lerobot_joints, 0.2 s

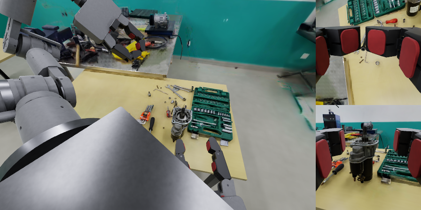R joints 103 -71 -11 105 -88 -51 -81, 381 114 207, 66 75 4, 75 -66 -1, 106. L joints -67 2 20 -85 -118 104 64, 504 552 349, 48 -46 -74, -87 -29 -39, 2. Torso joints 476. Base. Head 46 48. Camera 118 44 690, 47 48 -75, 71 -70 0
{"right_j1.pos": 102.7, "right_j2.pos": -71.4, "right_j3.pos": -11.4, "right_j4.pos": 105.3, "right_j5.pos": -87.9, "right_j6.pos": -51.5, "right_j7.pos": -81.4, "right_grip.pos": 100, "left_j1.pos": -66.8, "left_j2.pos": 2.3, "left_j3.pos": 19.6, "left_j4.pos": -84.5, "left_j5.pos": -118.3, "left_j6.pos": 103.8, "left_j7.pos": 64.2, "left_grip.pos": 2, "t1.pos": 476.2, "forward.pos": 0.0, "left.pos": 0.0, "turn_left.pos": 0.0, "pan.pos": 45.7, "tilt.pos": 48.3}

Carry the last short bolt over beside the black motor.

{"right_j1.pos": 102.7, "right_j2.pos": -71.4, "right_j3.pos": -11.4, "right_j4.pos": 105.3, "right_j5.pos": -87.9, "right_j6.pos": -51.5, "right_j7.pos": -81.4, "right_grip.pos": 99, "left_j1.pos": -65.0, "left_j2.pos": 11.1, "left_j3.pos": 20.2, "left_j4.pos": -82.6, "left_j5.pos": -119.3, "left_j6.pos": 103.0, "left_j7.pos": 59.3, "left_grip.pos": 0, "t1.pos": 476.2, "forward.pos": 0.0, "left.pos": 0.0, "turn_left.pos": 0.0, "pan.pos": 45.7, "tilt.pos": 48.3}
